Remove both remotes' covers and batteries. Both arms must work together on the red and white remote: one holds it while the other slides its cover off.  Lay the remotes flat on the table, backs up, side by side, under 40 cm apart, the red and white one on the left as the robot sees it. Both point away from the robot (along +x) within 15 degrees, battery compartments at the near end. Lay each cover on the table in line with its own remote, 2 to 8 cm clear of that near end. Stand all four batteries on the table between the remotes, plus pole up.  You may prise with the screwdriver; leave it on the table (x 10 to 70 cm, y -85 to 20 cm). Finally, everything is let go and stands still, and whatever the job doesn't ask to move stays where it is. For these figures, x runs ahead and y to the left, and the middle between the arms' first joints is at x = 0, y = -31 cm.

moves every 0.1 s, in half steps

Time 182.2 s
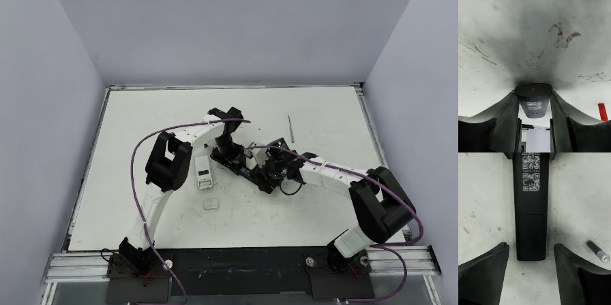C558 R525727364456584532559500580053 L503733379518597487559500581040

R492508507 L500508500
R493510505 L500508500
R494514503 L500508500
R495510501 L500506500
R495504501 L498506499
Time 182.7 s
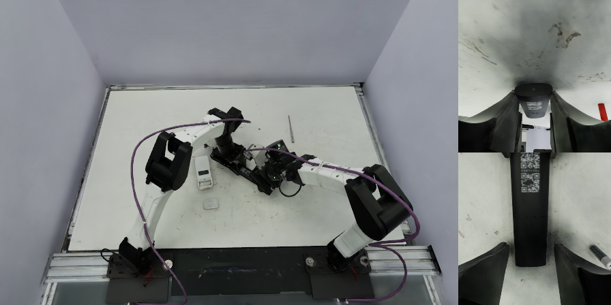C558 R525730364456584532559500580053 L503733379518597487559500581040

R494498503 L498506499
R494496503 L498506499
R495498501 L498506499
R495498501 L498506499
R496498500 L498506499
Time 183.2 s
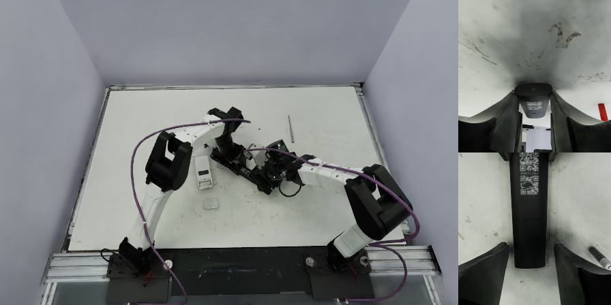C558 R524729365455583533560500580053 L503733379518598487559500581040

R496498500 L498506499
L498506499
L498506499
L498506499
L498506499
L498506499
L498506499
L498506499
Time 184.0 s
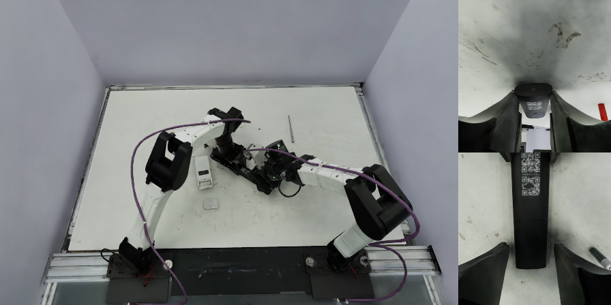C558 R524729365455583533559500580053 L503733379518598487559500581040

R500500500500500500471 L498506499
R500498500500500500471 L498506499
R500500500500500500480 L498506499
R501498503500500500486 L498506499
R501498503500500500487 L498506499
R501498503500498500487 L498506499
L498506499
L498506499
L498506499
L498506499
L498506499
L498506499
L498506499
L498506499
L498506499
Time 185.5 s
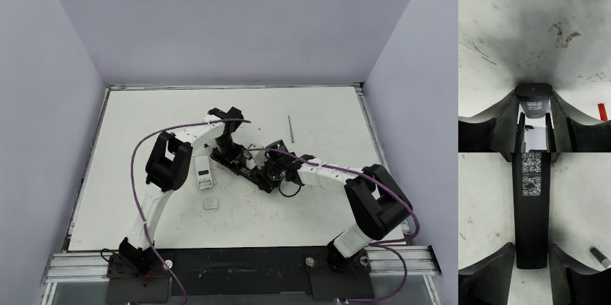C558 R524729365455583533559501580038 L503733379518598487559500581040

L498506499
L498506499
L498506499
L498506499
R505502496 L495508501
R509504492 L491508504
R513506489 L488510505
R516508484 L484510507
R519508483 L484510507
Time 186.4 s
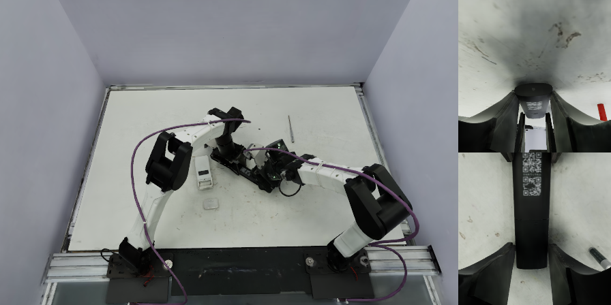C558 R524729365454583532559501581038 L503733379518598487558500581040

R522510478 L481512510
R526512475 L480512511
R528514475 L480512511
R528514475 L482512508
R528514475497502494490 L482512508
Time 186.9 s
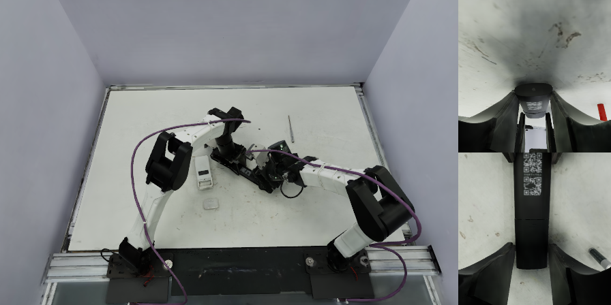C558 R524729365452581533558501581038 L503733379518598487558500581040

R528514475497502494490 L482512508
R528514475497502494490 L482512508
R528514475497502494490 L482512508
R528514475495502493490 L482512508
R526514475496502491490 L483512509
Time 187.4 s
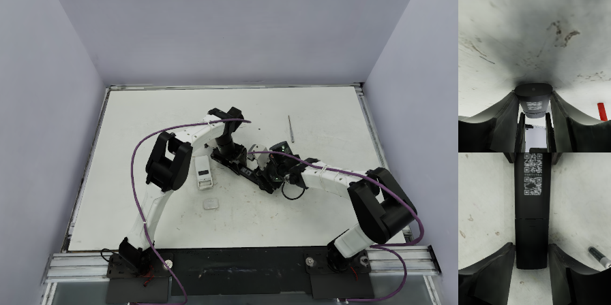C558 R524729364451580535558500581038 L504733379519597487559500581040

R525516477492502491490 L482512508
R522516478492502491490 L479512509501502505490
R518516480492502491490 L479512509503500506490
R518516480492502491490 L479512509503500506490
R517516482492502491490 L479512509503500506490
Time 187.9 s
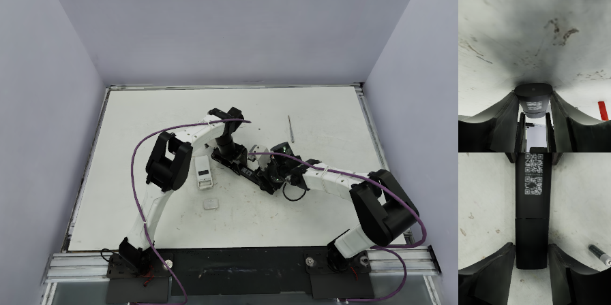C558 R525729364451580535558500581038 L504733379520597486560499580040

R517516482492502491490 L477512508502500508490
R517516482492502491490 L477512508502500508490
R517516482492502491490 L477512508502500508490
R516516484492502491490 L477512508502500508490
R516516484491502492490 L477512508502500508490
R516516484491502492490 L477512508502500508490
R514516483491502492490 L477512508502500508490
R516516484491502492490 L477512508502500508490
R514516483491502492490 L477512508502500508490
R514514483492502493490 L476512509502500508490
R513514485492502493490 L476512509502500508490
R513516485492502493490 L477512508502498508490
R513514485492502493490 L477512508502500508490
R512514486492502493490 L477512508502498508490
R503512495 L477512508502498508490
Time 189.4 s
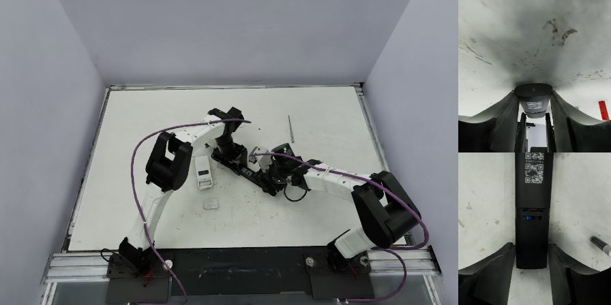C558 R527729362453582534558499582038 L504733379520597486560499580040

R499512497 L477512508502498508490
R499510497 L477512508502498508490
R499510497 L477512508502498508490
R499510497 L477512508502498508490
R498510499 L477512508502498508490
R499510497 L477512508502498508490
R498510499 L477512508502498508490
R499510497 L477512508502498508490
R498510499 L477512508502498508490
R498510499 L477512508502498508490
R498508499 L477512508502498508490
R503502495 L481510505502498508490
R508496491 L487508502502498508490
R511484488 L489506499502498508490
R515476486 L492506498502498508490
R515468486 L495504497502496508490
R502468497 L495504497502496508490
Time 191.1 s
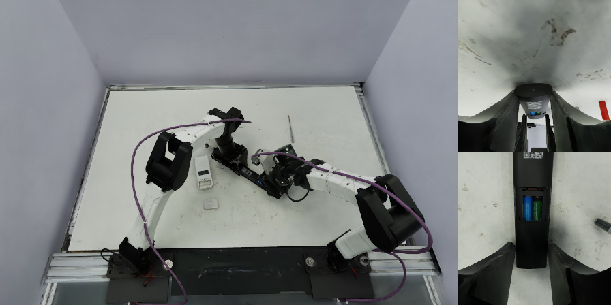C558 R532730358459586530560501580038 L504733379520597487561498579040

R492462507507498508490 L495504497502496508490
R482456515511498513490 L493504496502496508490
R480450519513498514490 L493504496502496508490
R474444522514498515490 L493504496502496508490
R471440527517498519490 L493504496502496508490
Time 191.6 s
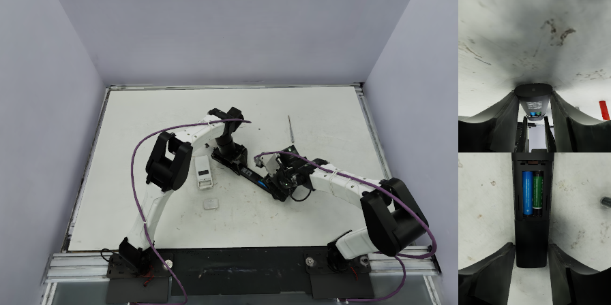C558 R536729355463589526560502580038 L504733379520597487561498579040

R465438533519498520490 L493504496502496508490
R458438541522498522490 L493504496500494509490
R450436552527496525490 L493504496502494508490
R448434560531496527490 L493504496502494508490
R445434565533498528490 L495504497502494508490
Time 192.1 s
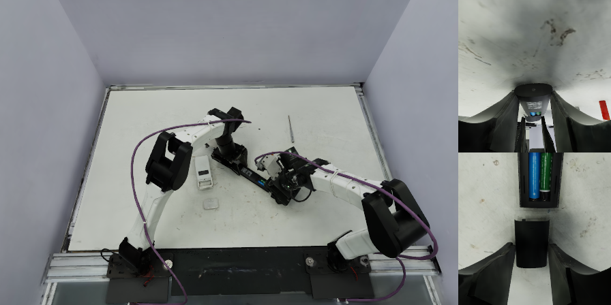C558 R538730351466592521561504579038 L504733379520597487561498579040

R444432567533498528490 L495504497500494509490
R445436565533498528490 L493504496500494509490
R448444563529498526490 L495504497500494509490
R457458551525498521490 L495504497500494509490
R469474538517498514490 L495504497500494509490
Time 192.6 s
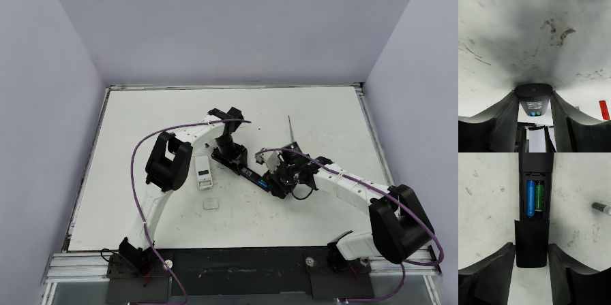C558 R534723356458586529559502581038 L504733379520597487561498579040

R481486526511500509490 L495504497502494508490
R487492518508500507490 L495504497502494508490
R492496514505500503490 L495504497500494509490
R496500507 L493504496500494509490
L493504496500494509490
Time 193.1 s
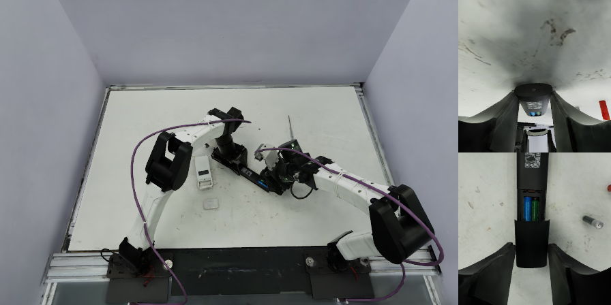C558 R531721359454583533559500581038 L504733379520597487561498579040

R501504498 L495504497500494509490
R502506497 L495504497500494509490
R502506497 L495504497500494509490
R502506497 L495504497502494508490
R504506498 L495504497502494508490
R502506497 L495504497500494509490
R502504497 L495504497500494509490
R502504497 L495504497500494509490
R504502498 L495504497500494509490
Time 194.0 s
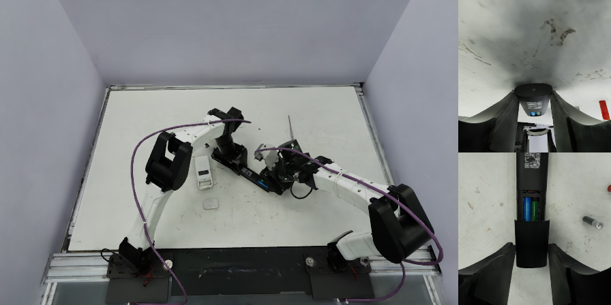C558 R531722359454583533559500581038 L504733379520597487561498579040

R504502498 L495504497502494508490
R522494490498516499505 L495504497502496508490
R540486482498532499500 L495504497500494509490
R559484474498544499500 L495504497500494509490
R573484465500552500500 L495504497500494509490
R583502460497556498500 L495504497501494507490
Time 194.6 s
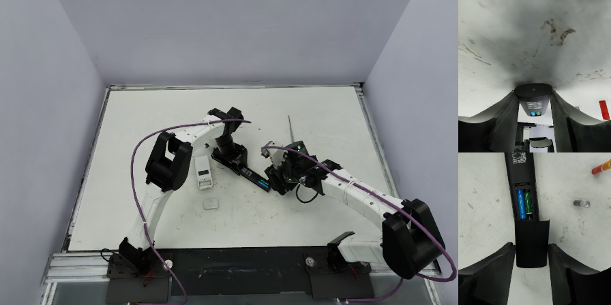C558 R535716358459581542572500570038 L504733379520597487561498579040

R589518456491558495500 L495504497502494508490
R590524459490560494500 L495504497500494509490
R590526459491562495500 L495504497500494509490
R588524458491562495500 L493504496500494509490
R588524458493560496500 L495504497502494508490
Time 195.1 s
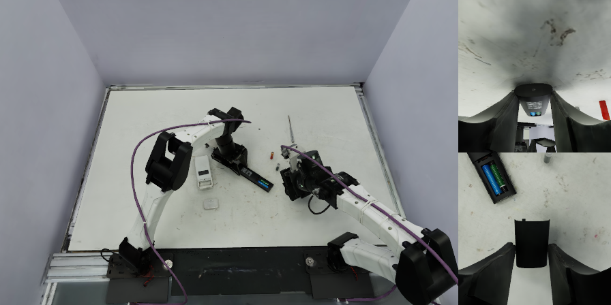C558 R548716352474581552590502543038 L504733379520597487561498579040

R588526458493560496500 L495504497502494508490
R589530456491560495500 L495504497500494509490
R588536454491560495500 L493504496500494509490
R587540455491560495500 L493504496500494509490
R569540463492546493500 L495504497500494509490
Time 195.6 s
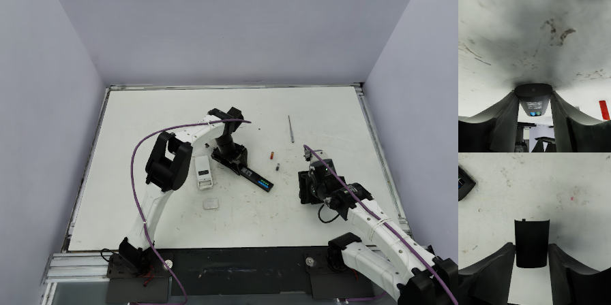C558 R560717347490581557599503512038 L504733379520597487561498579040

R548534472492530493500 L495504497500494509490
R531528478492516493500 L495504497500494509490
R524540482492510493500 L495504497502494508490
R522552482494508494500 L495504497502494508490
R521560484494508494500 L495504497500494509490
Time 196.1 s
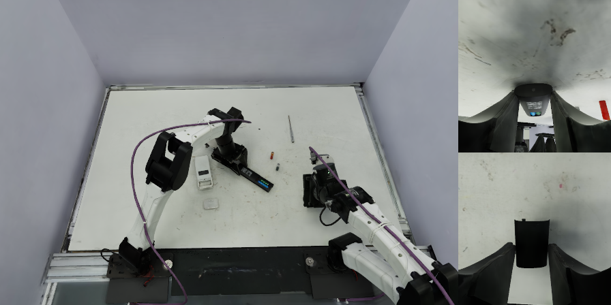C558 R563721345495583556600503504038 L504733379520597487561498579040

R518556492496508495500 L495504497500494509490
R516546500500506496500 L495504497500494509490
R515534502502506497500 L495504497502494508490
R514532499502506497500 L495504497502494508490
R514530499502506497500 L495504497500494509490
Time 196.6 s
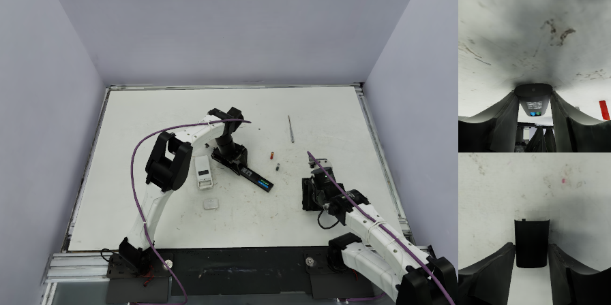C558 R563726345496584555600503504038 L504733379520597487561498579040

R515536497502506497500 L493504496500494509490
R516538496500506496500 L493504496500494509490
R516536496500506496500 L495504497500494509490
R517528498500506496500 L495504497500494509490
R517522498500506496500 L495504497500494509490
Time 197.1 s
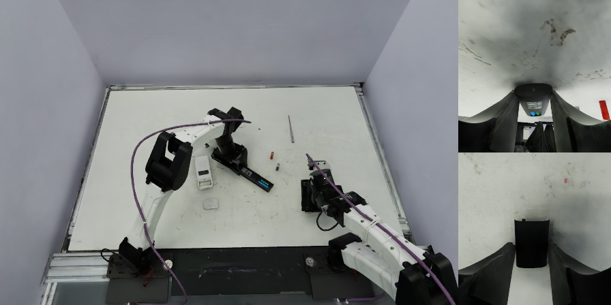C558 R563729345496583555600503504038 L504733379520597487561498579040

R518520496500506496500 L495504497502494508490
R517520494500506496500 L495504497502494508490
R517520494500506496500 L495504497500494509490
R517520491499506495500 L493504496500494509490
R516516493499504495500 L495504497500494509490
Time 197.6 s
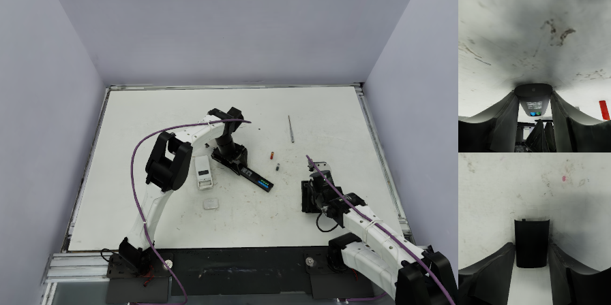C558 R564730345497584555600502503038 L504733379520597487561498579040

R510506499 L495504497500494509490
R508506498 L495504497500494509490
R505504496 L495504497502494508490
R503504495 L495504497502494508490
R503504495 L495504497500494509490
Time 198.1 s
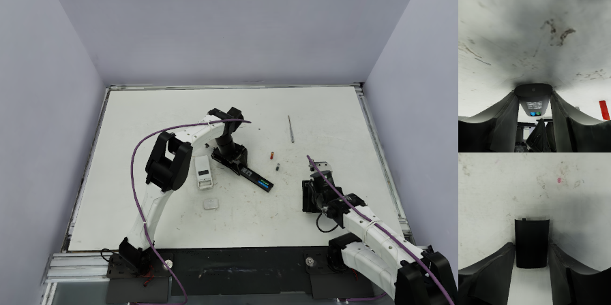C558 R565731345498583556600501501038 L504733379520597487561498579040

R501504494 L493504496500494509490
R501504494 L493504496500494509490
R501504494 L495504497500494509490
R501504494 L495504497500494509490
R501504494 L495504497500494509490
R501504494 L495504497502494508490
R503504495 L495504497502494508490
R503504495498500499515 L495504497500494509490
R500502496497500501515 L493504496500494509490
R499500497499500502512 L495504497500494509490
L495504497500494509490
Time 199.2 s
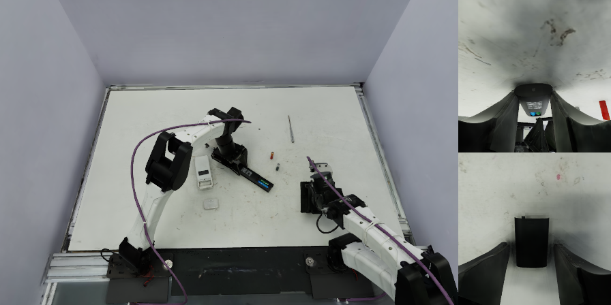C558 R565731344499583555600501501052 L504733379520597487561498579040

L495504497500494509490
L495504497502494508490
R498466503 L495504497502494508490
R498434508 L495504497500494509490
R492404542509500500500 L493504496500494509490
R485380588524498502500 L495504497500494509490
R482392609530496503500 L495504497500494509490
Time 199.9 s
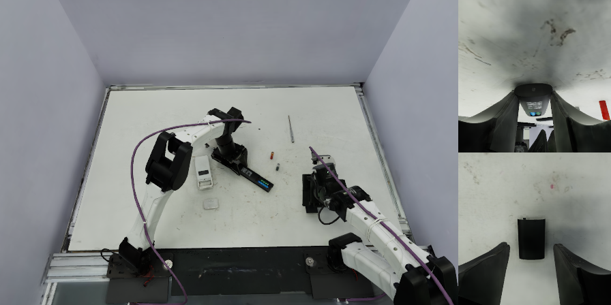C558 R565721348500583556600500500052 L504733379520597487561498579040

R483414610530496501500 L495504497500494509490
R483424610531496502500 L495504497502494508490
R481432595530496503500 L495504497502494508490
R482436609536496505500 L495504497500494509490
R480444620539496504500 L493504496500494509490
